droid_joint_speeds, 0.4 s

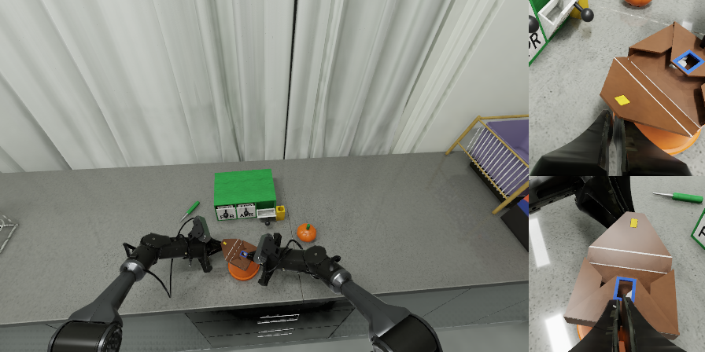R joints 24 85 -50 81 36 -103, 297 -9 103, 33 80 -49, 93 -37 3, 0. L joints -8 94 -59 -69 54 100, 345 81 85, 27 -78 -56, -94 -33 0, 0. Camera -50 -27 854, 66 -4 -75, -7 -100 0

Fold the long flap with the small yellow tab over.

[0.00, 0.00, 0.00, 0.00, 0.00, 0.00, 1.00, -0.12, -0.11, -0.08, 0.11, -0.02, -0.28, 1.00]
